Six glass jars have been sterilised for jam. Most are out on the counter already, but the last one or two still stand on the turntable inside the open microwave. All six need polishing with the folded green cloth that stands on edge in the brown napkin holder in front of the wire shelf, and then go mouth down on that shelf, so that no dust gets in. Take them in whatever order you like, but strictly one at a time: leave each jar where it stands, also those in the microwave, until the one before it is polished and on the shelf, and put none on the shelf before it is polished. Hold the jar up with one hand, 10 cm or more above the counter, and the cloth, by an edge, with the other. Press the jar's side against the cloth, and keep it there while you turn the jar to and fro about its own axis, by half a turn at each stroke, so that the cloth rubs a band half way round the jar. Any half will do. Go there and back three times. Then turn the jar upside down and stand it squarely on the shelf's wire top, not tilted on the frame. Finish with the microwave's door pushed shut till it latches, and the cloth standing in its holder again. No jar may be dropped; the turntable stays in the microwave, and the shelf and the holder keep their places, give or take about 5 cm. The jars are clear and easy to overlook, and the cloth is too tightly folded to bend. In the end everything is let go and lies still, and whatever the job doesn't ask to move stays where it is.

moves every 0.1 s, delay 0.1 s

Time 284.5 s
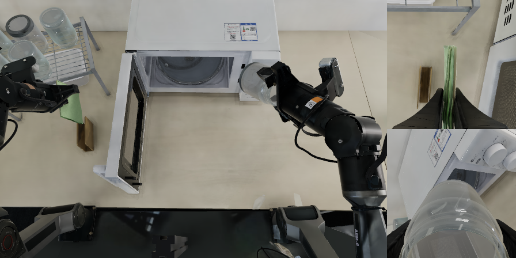C568 R541632330461555574544582462074 L415654335508589544596481521008

R482473497514501515490 L516453502515497490493
R483473497513501514490 L515456502514497490493
R484472497513501515490 L517455502514497489493
R485472497513500516490 L518454502515498489493
R487474497513501514490 L517458502514498490493
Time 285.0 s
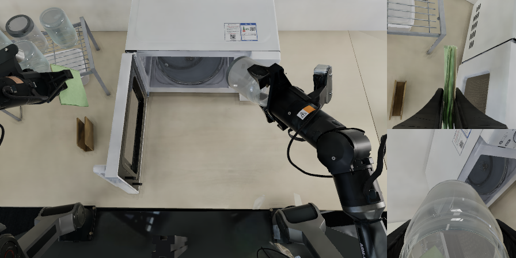C568 R533626329453540579529591471074 L422639337518578560591465520008

R487473495513500515490 L520458503515499488493
R486471494513500517490 L524457504516499486493
R491474495512500513490 L523462503514500488493
R489474493511499516490 L529466503514501486493
R487475491512499518490 L535469502515503484493
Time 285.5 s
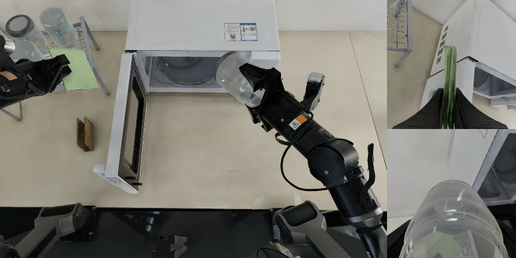C568 R527622327446523581512597481074 L430626339528564572583447515008

R490478492510499515490 L528476501512502487493
R491479491509499516490 L531483500511503486493
R491479490510499517490 L536487500510504485493
R493480491510499515490 L532489500509504487493
R495480491509499515490 L534490499508504486493
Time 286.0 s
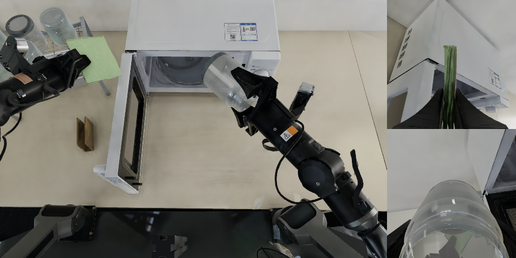C568 R520620323439507579494599487074 L443621340543547577572430503008

R495480490508499516490 L537491497508504484493
R495481490508499516490 L536492497508504485493
R498482491507500515490 L536493495507504484493
R500483492507500514490 L538493493506504484493
R501484493507500513490 L541494492506504484493
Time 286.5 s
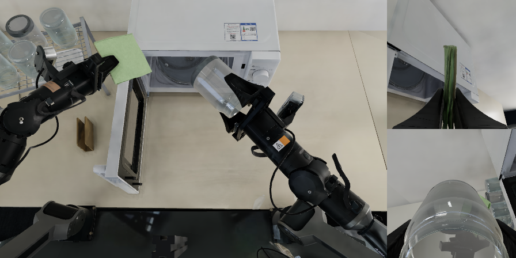C568 R515619320436494577479597490074 L459622340555532577556417494008

R501484493506501512490 L541496489505503485493
R501484493507501511490 L540498488503503487493
R502485495507501509490 L540500488501502487493
R504487498505502507490 L528500491501501491493
R504487497505501507490 L526501488500500492493
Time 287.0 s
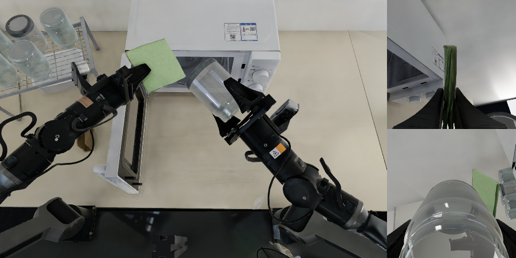C568 R514617317436484575467594491074 L476623335564518574539409488008

R503487496506501507490 L529502484498500492493
R503488497505501507490 L527502485498500493493
R501495498506501505490 L523505484497498495493
R500501499505501504490 L520505484497498496493
R499503499505501503490 L517504485499499497493
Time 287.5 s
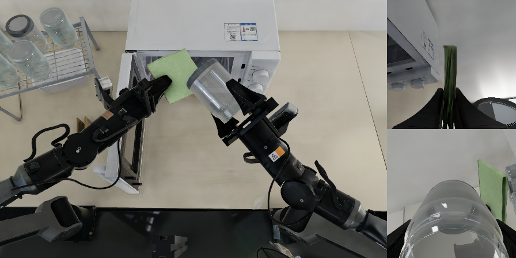C568 R514618316437480575461592492074 L487625328566514574529404492008

R497504499505501502490 L509502491
R498503500505502502490 L504499496
R498502500506502502490 L502497498
R500498499506501503490 L502497498
R500496499505501503490 L502496498
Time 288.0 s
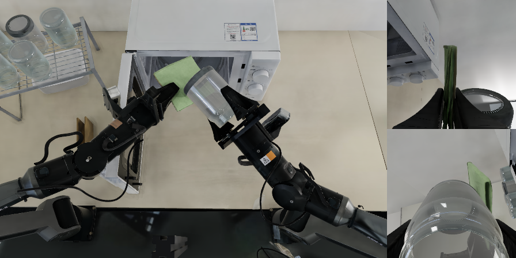C568 R512624317437480575461592492074 L490627326565514575527404495008

R499498499505501502490 L502495498
R499500499504501501490 L502496498
R498502499504500501490 L502496498
R497504499503500500490 L501496499
R497504499503500500490 L501496499
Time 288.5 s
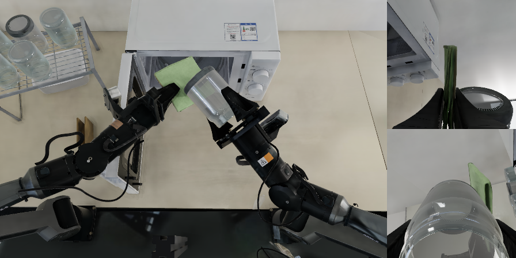C568 R512625317439476575458591495074 L490627325565514575528404494008

R497503499 L501497499
R497503498 L500497499
R497503498513504487490 L500497499
R497502498523508475490 L500497499
R498502498536514461490 L500497499
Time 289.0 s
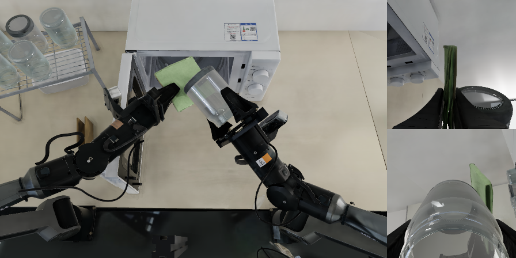C568 R512625317440474575462593502074 L490627325565514575528404493008

R498503498544517453490 L500498499
R499502498549519448490 L500498500
R498503498551520446490 L500498500
R499503499552521446490 L500498500
R499503499552521447490
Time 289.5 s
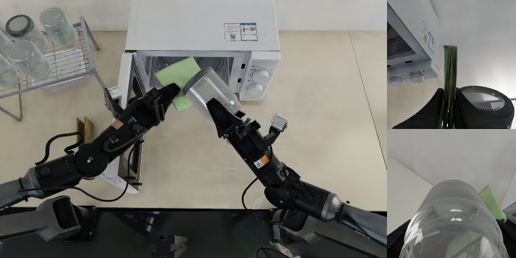C568 R511624317438470572529577557074 L490627325566514574528404493008

R498503498551521446490
R498503498551520446490
R498504498551520446490
R498504498550520446490
R497504498550520446490
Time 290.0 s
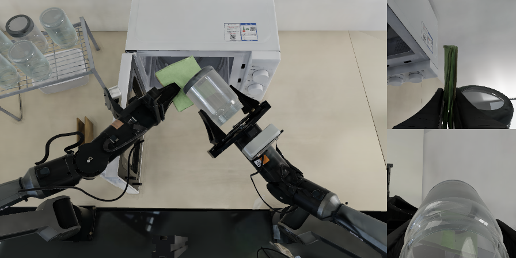C568 R511623316435467568575487565074 L491626325566513574527404493008

R497505499549520446490
R497506499549521446490
R498507500549521446490
R499507500543519452490
R499507501537517458490
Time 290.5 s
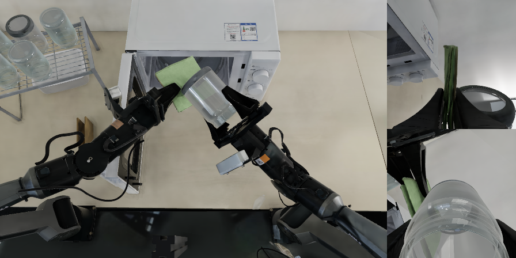C568 R509624316431471566545411508074 L491627325566514574528404493008

R499507500523510472490
R500506501511505485490
R500506501503502493490
R499506500501501496490
R500506500500501497490
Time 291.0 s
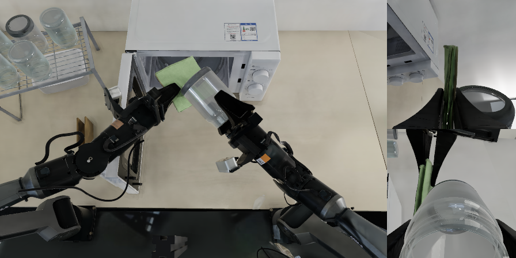C568 R509624316430473566518404480074 L491627325566514574528404493008

R499506500500500497490
R499506501
R499505500
R500504500
R500503500
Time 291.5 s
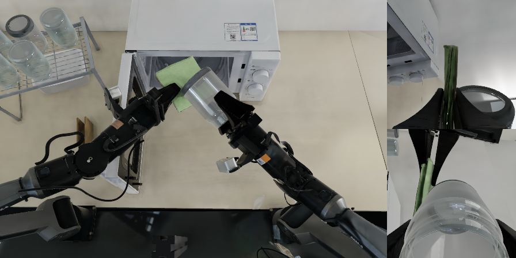C568 R509624315430474566516404478074 L491627325566514574528404493008

R500503500
R500503500
R500502500
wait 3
R500501500489496511490
R500501500478492522490
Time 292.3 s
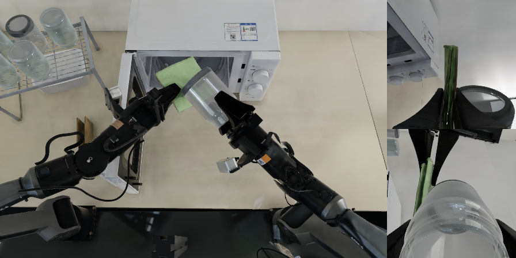C568 R510624315430474566517404480074 L491627325566514574528404493008

R500500500465486536490
R499499499457482546490
R497499498452479551490
R496499499451478553490
R497498500451478553490
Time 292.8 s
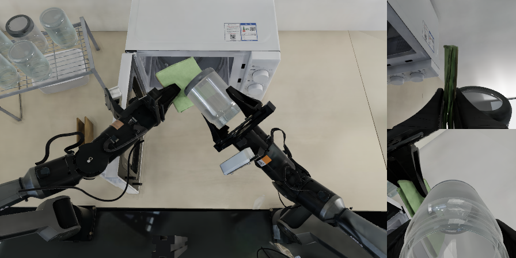C568 R511624316432471567563429532074 L491627325566514574528404493008

R497499500451479553490
R497499500451479552490
R497499500451479552490
R498500501451479552490
R497499500451479552490
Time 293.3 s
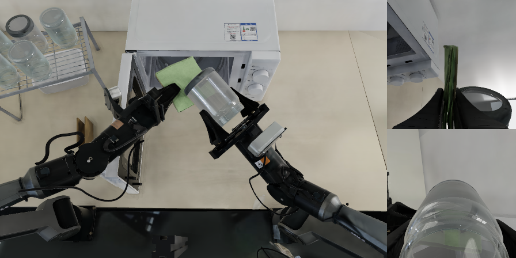C568 R512624316436468570567522571074 L491627325566514574528404493008

R496500500451479552490
R496500500451479552490
R496499499451479551490
R495499499451478551490
R495498498456481546490
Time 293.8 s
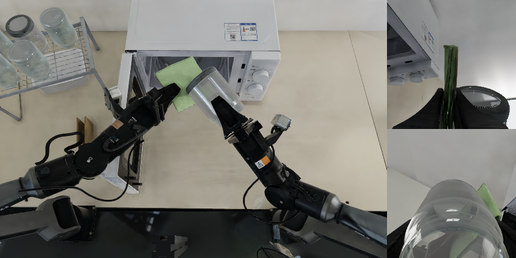C568 R513625317440470574503592539074 L491627325566514574528404493008

R495498498461483541490
R495498498486493513490
R495498498509502490490
R495498498530511468490
R495499498541516455490
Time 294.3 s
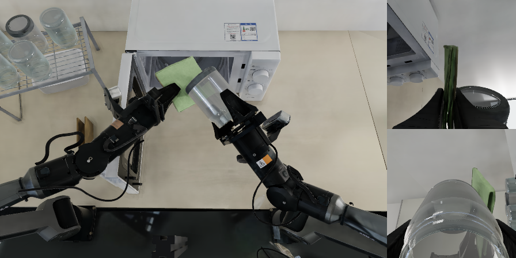C568 R512625317440473575472595512074 L491627325566514574528404493008

R497499499548519449490
R497500500550521447490
R498500501551521447490
R499500502551522448490
R499501502550522448490
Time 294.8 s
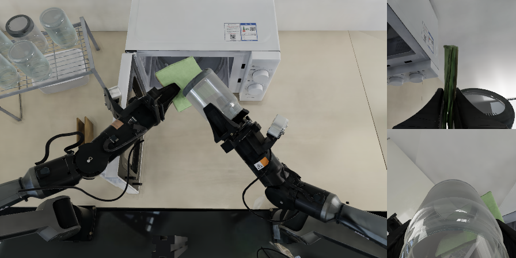C568 R511624316437468571542562566074 L491627325566514574528404493008

R499500502550521448490
R499500502550522447490
R498501502550521447490
R498501502550521447490
R498501502550521448490
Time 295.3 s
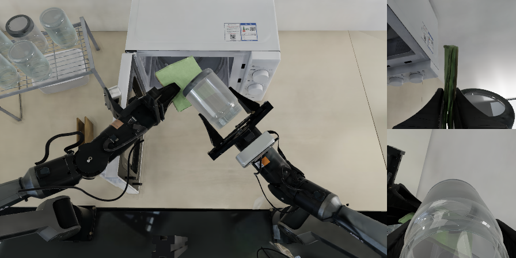C568 R511624315433468567574467559074 L490626325566514574528404493008

R498500502550521448490
R499499502550521448490
R499499502544519453490
R499499503539517459490
R500500503513507485490
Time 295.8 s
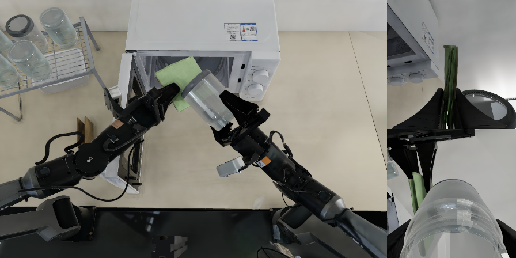C568 R509624314429472565533406495074 L490627325566514574528404493008

R501500504490497509490
R500500504469489531490
R500500503457483543490
R499500502452480550490
R497500500451479552490
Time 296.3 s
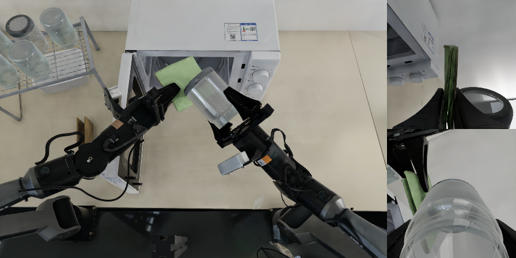C568 R511624316432471567553417519074 L490627325566514574528404493008

R496498499451479552490
R497499500451479552490
R498499501451479553490
R497499500451479553490
R497499500451479553490
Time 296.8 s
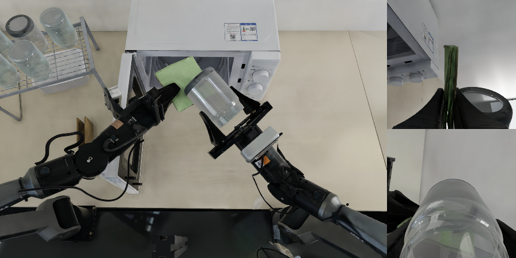C568 R511624316435468569573502569074 L490627325566514574528404493008

R498499500451480552490
R497499501451479552490
R497499500451479552490
R496498499451478552490
R496498499451478552490
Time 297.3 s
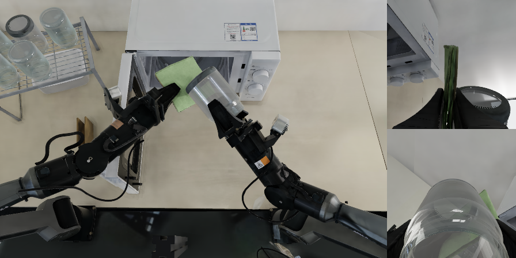C568 R513625317440469574519584550074 L490627325566514574528404493008

R495497498457481546490
R495498498462483540490
R495498498487493513490
R495497498509502490490
R495498498529511468490
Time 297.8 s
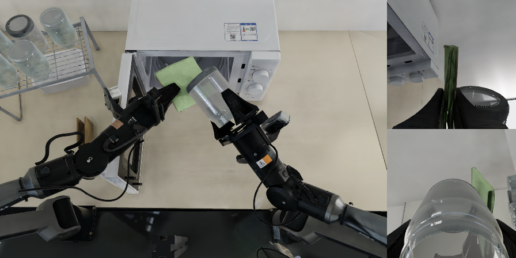C568 R513625317440473575466594507074 L490627325566514574528404493008

R495498498541516455490
R497499500548520449490
R497500500550521448490
R499500502551522448490
R500500502551522448490
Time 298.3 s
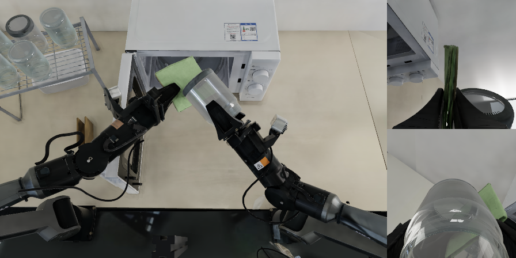C568 R511624316437469572529576558074 L491627325566514574528404493008

R499500502551522447490
R499498501551521448490
R498499502550521448490
R498500501550521448490
R498500501550521448490
